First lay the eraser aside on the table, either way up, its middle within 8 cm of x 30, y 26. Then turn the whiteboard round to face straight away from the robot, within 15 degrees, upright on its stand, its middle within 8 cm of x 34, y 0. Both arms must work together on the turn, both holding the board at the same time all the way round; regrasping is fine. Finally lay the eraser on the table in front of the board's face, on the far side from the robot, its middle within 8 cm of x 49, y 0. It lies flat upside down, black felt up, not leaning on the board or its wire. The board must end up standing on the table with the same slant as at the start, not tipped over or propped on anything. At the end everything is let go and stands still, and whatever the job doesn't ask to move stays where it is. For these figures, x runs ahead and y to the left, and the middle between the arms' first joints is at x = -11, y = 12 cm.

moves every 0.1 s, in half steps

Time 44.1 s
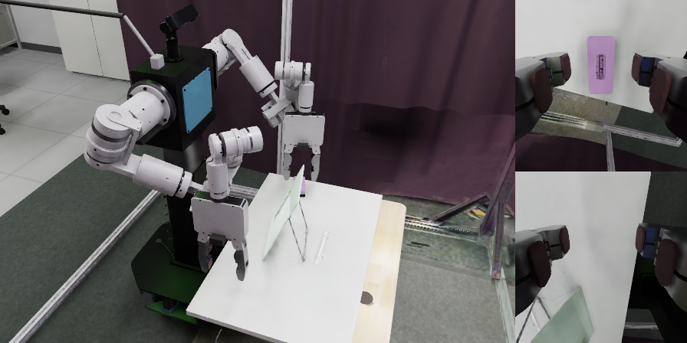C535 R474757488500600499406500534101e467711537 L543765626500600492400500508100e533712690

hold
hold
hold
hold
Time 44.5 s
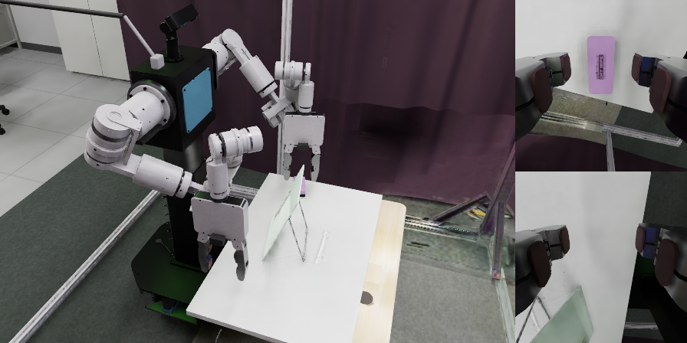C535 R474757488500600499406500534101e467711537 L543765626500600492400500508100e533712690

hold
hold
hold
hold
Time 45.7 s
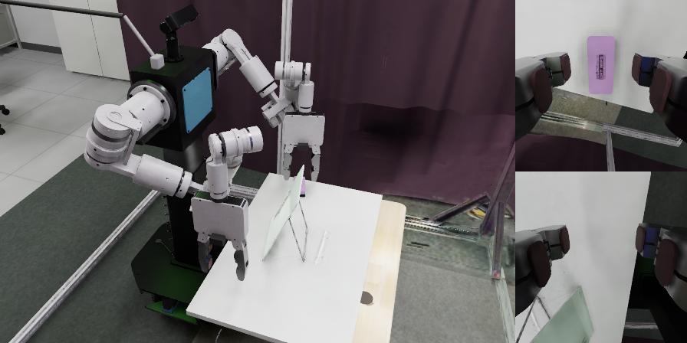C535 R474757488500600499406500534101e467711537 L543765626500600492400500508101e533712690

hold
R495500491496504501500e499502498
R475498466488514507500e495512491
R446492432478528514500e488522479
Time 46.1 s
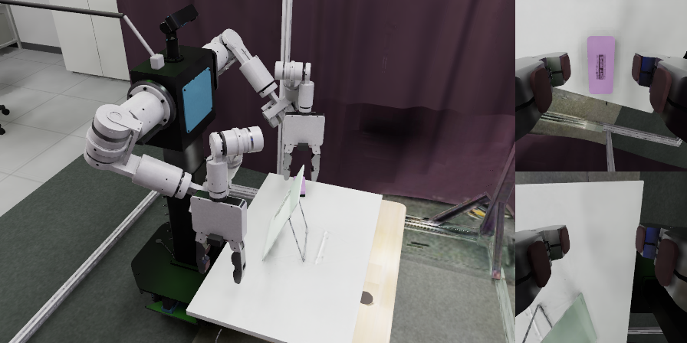C535 R471756485498600496407500538101e466712537 L543765626500600492400500508101e533712690

R419480404466540519500e483534470
R397464386454550521500e474544463
R379440376442558521500e464554458
R363410373429560521500e455560452
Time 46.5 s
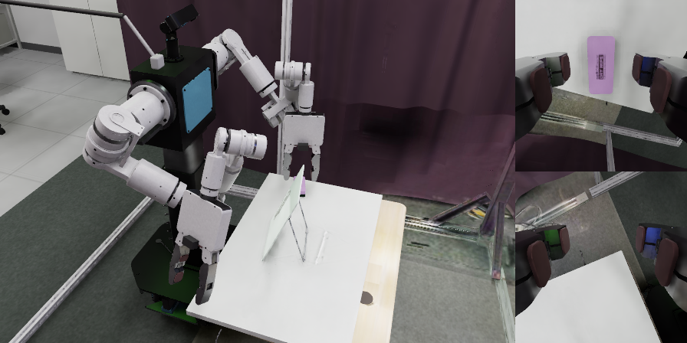C535 R446745458473588462432510573101e459722528 L543765626500600492400500508102e533712690

R359382387420558520500e446562449
R364354406412556517500e438562446
R376330434405548513500e431558444
R397314467400540511500e424556442
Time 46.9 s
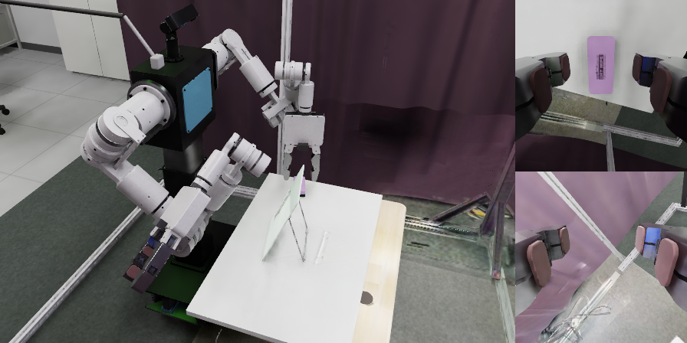C535 R418711442443545432461558571101e446735516 L543765626500600492400500508101e533712690

R422310501401530508500e423548445
R447318530403518507500e420542448
R470336553407508508500e418536451
R491356569415500507500e424528455
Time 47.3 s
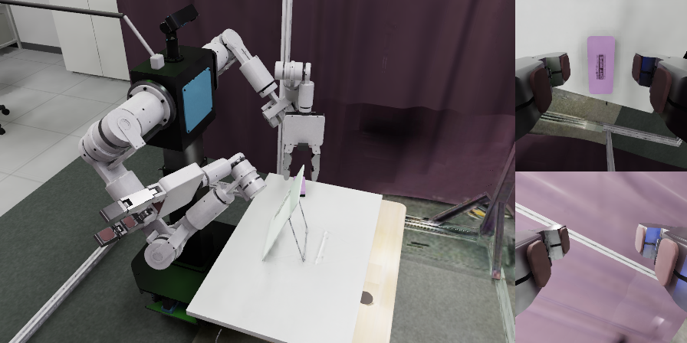C535 R408673450433489427464592519101e430743506 L543765626500600492400500508101e533712690

R503386573428494507500e433520462
R510416569443490506500e444514469
R509444554459492504500e460510476
R506470534478496504500e476504487
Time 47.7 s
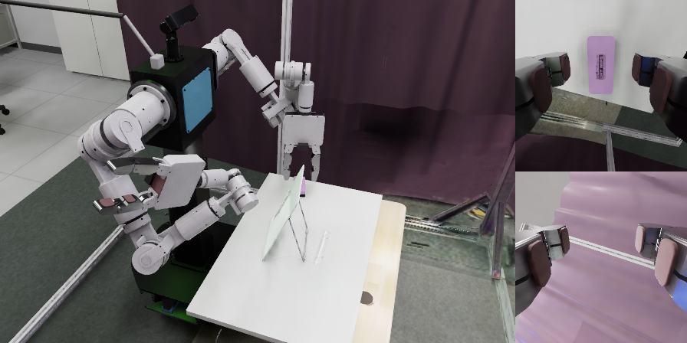C535 R409658463438460433461591482101e420746500 L543765626500600492400500508101e533712690

R502490512492498503500e490502495
hold
hold
hold
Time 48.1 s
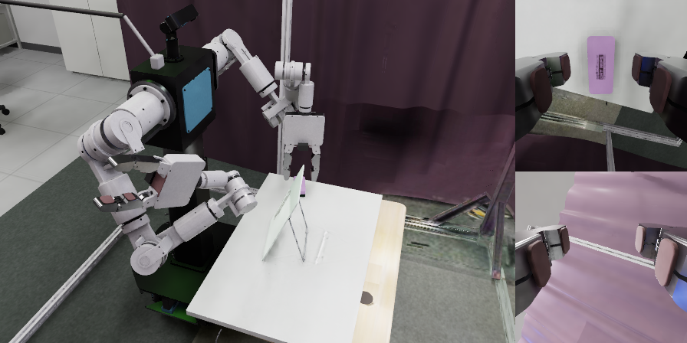C535 R409657464438457434460589479101e418746499 L543765626500600492400500508100e533712690

hold
hold
R498498501e499500498
R492496503496504499500e494500494
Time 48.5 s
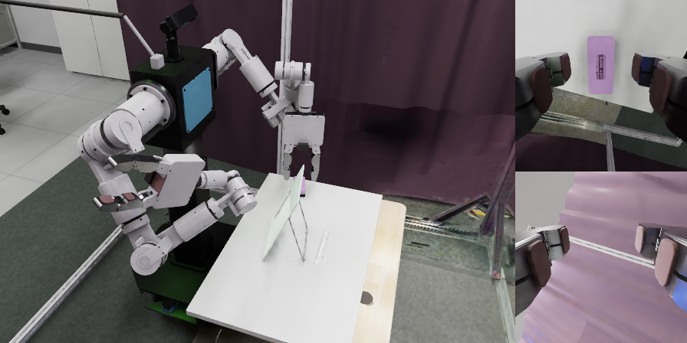C535 R409656464438457434461589478101e418746499 L543765626500600492400500508100e533712690

R486492507489506500500e484500486
R478486510485510499500e475500479
R473482514481512500500e468500475
R469478520475514502500e458500471
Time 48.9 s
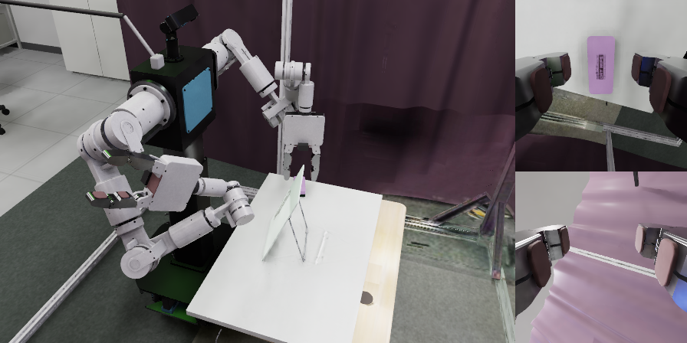C535 R404653467434449445459586470101e412746494 L543765626500600492400500508100e533712690

R465474526471516502500e451496464
R467470531465516504500e445494460
R469466539460516506500e437490455
R474462546457518509500e431484450
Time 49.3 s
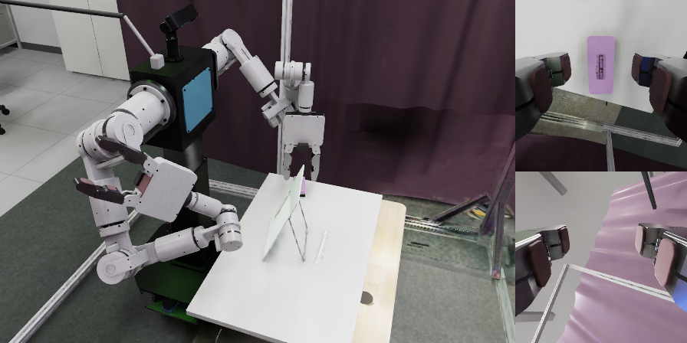C535 R397647475430435470452573452101e399744486 L543765626500600492400500508100e533712690

R480460552450518514500e424478449
R492462556445514518500e417470447
R503466563442512523500e416462445
R516470567439512526500e413452442
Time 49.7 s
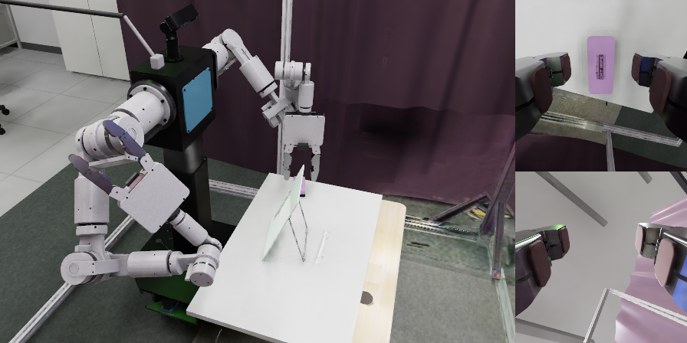C535 R397639488440421508438540432101e382737474 L543765626500600492400500508101e533712690

R527476564437510531500e413442442
R540484564433506539500e409430443
R551494560434506547500e410420445
R562506554435504551500e415408446
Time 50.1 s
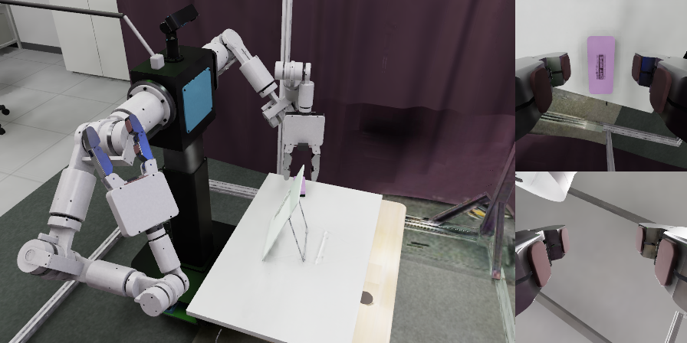C535 R405637500462420546432490427101e365725464 L543765626500600492400500508101e533712690

R572520546434502558500e423394447
R576530534436502564500e431384450
R580540520439504567500e443376455
R581550507440504570500e457364456
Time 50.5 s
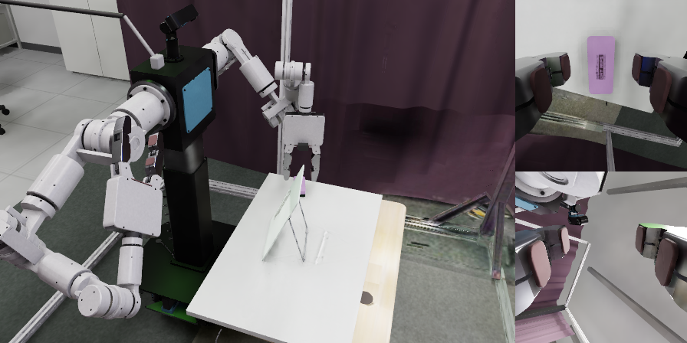C535 R423646507501446584457424452101e350697452 L543765626500600492400500508101e533712690

R583558494442504574500e471356460
R580560480446506575500e486350467
R576562470448510574500e499348475
R574560458448514574500e516354486
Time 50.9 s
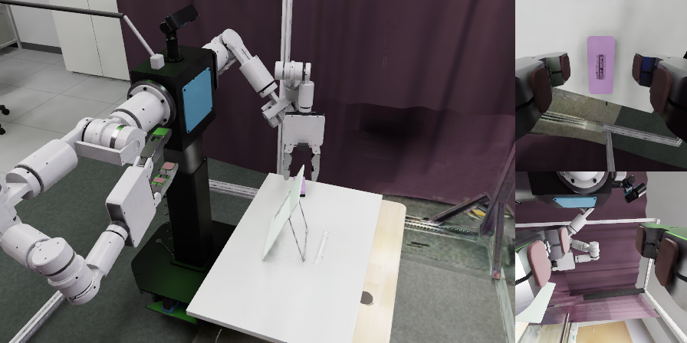C535 R440659502525492596509401489101e348667446 L543765626500600492400500508102e533712690

R577554447451516575500e534332488
R574550446452516573500e555344493
R575536443455520565500e568360501
R578532446458522562500e583366511
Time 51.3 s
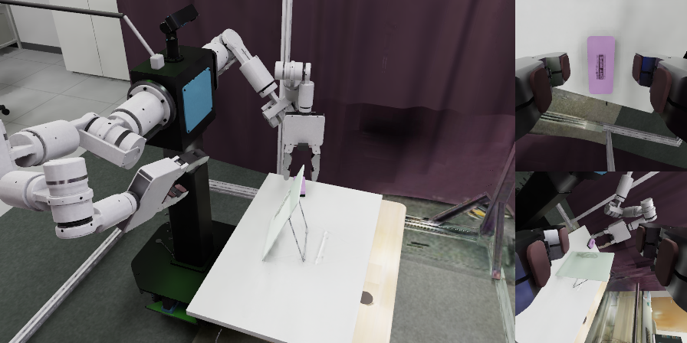C535 R456669490531540586560421515101e360635445 L543765626500600492400500508101e533712690

R583524453459522557500e598374518
R588520462458522554500e611388524
R595514470460524548500e618402532
R600514483464524543500e625416540
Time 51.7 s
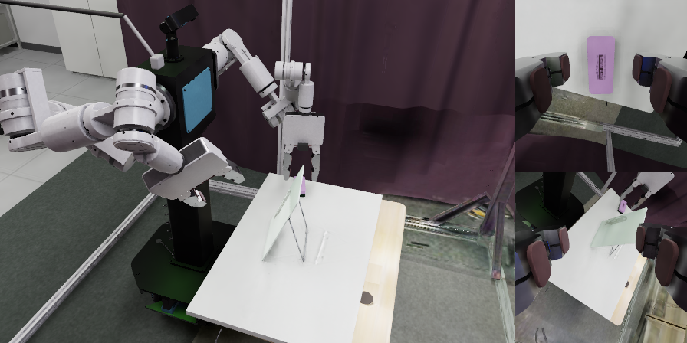C535 R473672481524570567586453519101e380614449 L543765626500600492400500508102e533712690

R604514501466522536500e630430547
R606518517467520533500e632446552
R607520532470520528500e634460558
R608524546474518522500e627472565
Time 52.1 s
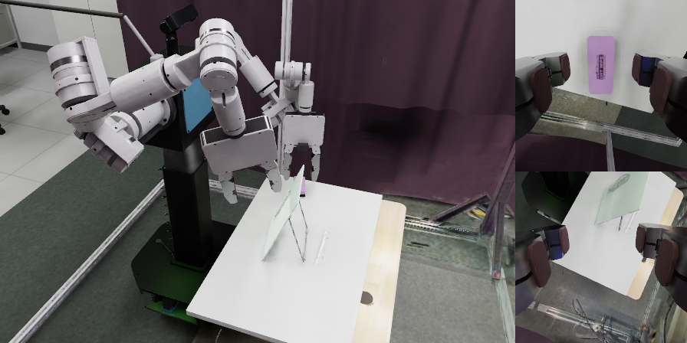C535 R499676484513590542598482508101e412602462 L543765626500600492400500508100e533712690

R602530559478518521500e624486568
R597536574479516518500e621496571
R590540584482514515500e611506571
R580546592486514514500e603514573
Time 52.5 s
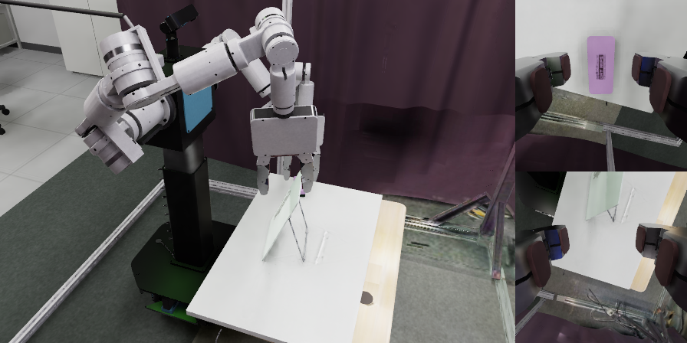C535 R520684500506596527600495495101e436602477 L543765626500600492400500508100e533712690

R571550598489512510500e592520571
R561550599489512510500e583526572
R550550599491512510500e576530570
R542550600494508506500e564530566
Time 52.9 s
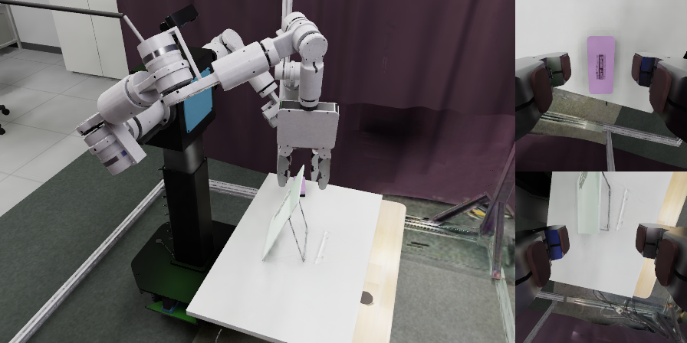C535 R533694520502598519599501484101e453607492 L543765626500600492400500508100e533712690

R534548594496508506500e554530561
R525546587496508508500e549530559
R518542579498506505500e541528553
R513536572498506505500e531524544
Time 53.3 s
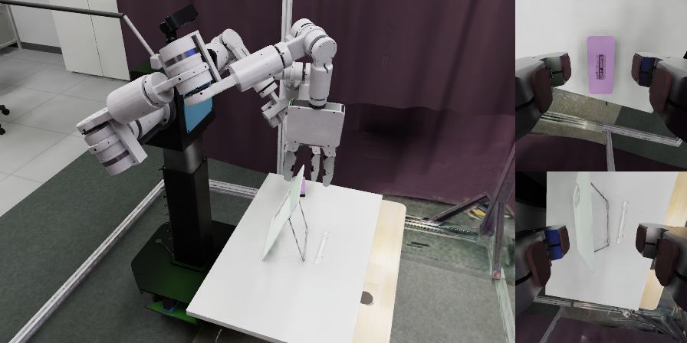C535 R539703538499599516597505478101e463613503 L543765626500600492400500508100e533712690

R508530559498504505500e528524541
R507524549499504503500e518516527
R501516533e510510516
R500510517e505506509
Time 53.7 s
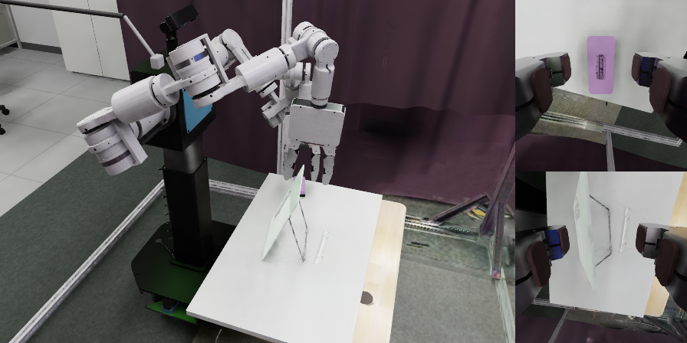C535 R540707546497599516597507475101e466616508 L543765626500600492400500508101e533712690

R500504506e503504508
hold
hold
hold
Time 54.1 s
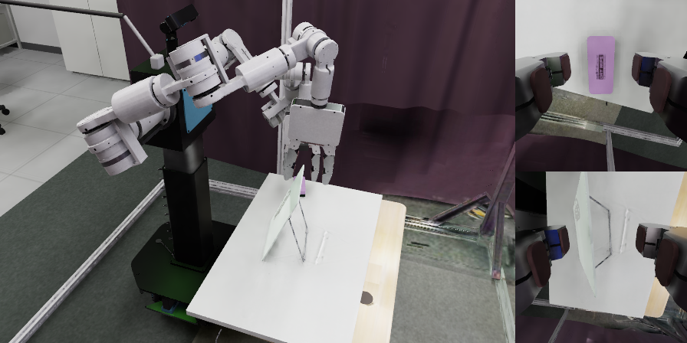C535 R540708547497599516597507475101e467616509 L543765626500600492400500508100e533712690

hold
hold
hold
hold
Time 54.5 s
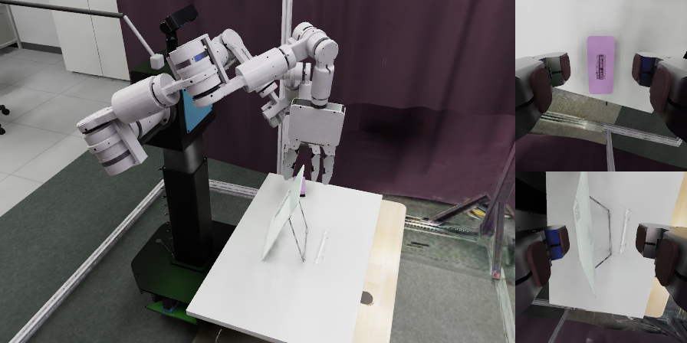C535 R540708547497599516597507475101e467616509 L543765626500600492400500508101e533712690

hold
hold
hold
hold
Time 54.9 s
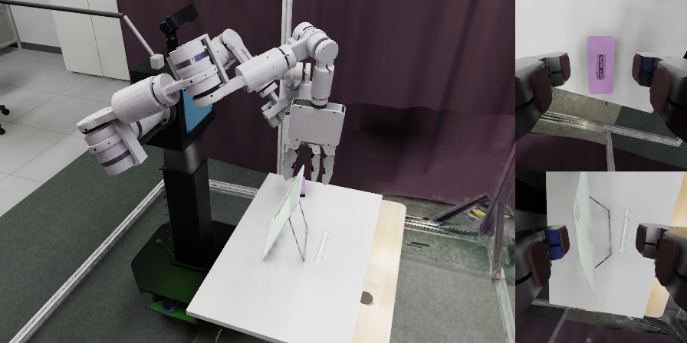C535 R540708547497599516597507475101e467616509 L543765626500600492400500508101e533712690

hold
hold
hold
hold
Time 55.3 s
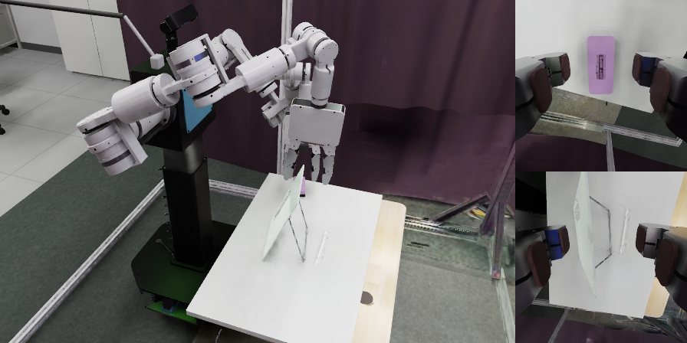C535 R540708547497599516597507475101e467616509 L543765626500600492400500508102e533712690

hold
hold
hold
hold
